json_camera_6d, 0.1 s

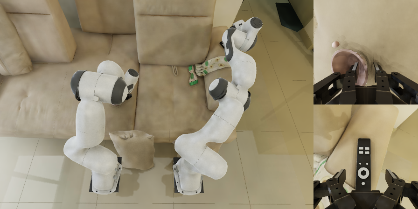R 548 -445 1313, 2 0 100, 91 -41 -1, 75. L -272 -31 1359, -40 50 77, 90 3 44, 28. Camera 1194, 2 -47 -88
{"right": {"position": [0.548, -0.445, 1.313], "rotation": [-0.410, -0.912, 0.010, 0.912, -0.410, -0.012], "gripper": 0.075}, "left": {"position": [-0.272, -0.031, 1.359], "rotation": [-0.202, -0.865, 0.459, 0.896, 0.027, 0.444], "gripper": 0.028}}

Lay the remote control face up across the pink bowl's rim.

{"right": {"position": [0.548, -0.444, 1.312], "rotation": [-0.411, -0.912, 0.010, 0.912, -0.411, -0.012], "gripper": 0.075}, "left": {"position": [-0.272, -0.032, 1.357], "rotation": [-0.202, -0.865, 0.460, 0.896, 0.026, 0.444], "gripper": 0.028}}
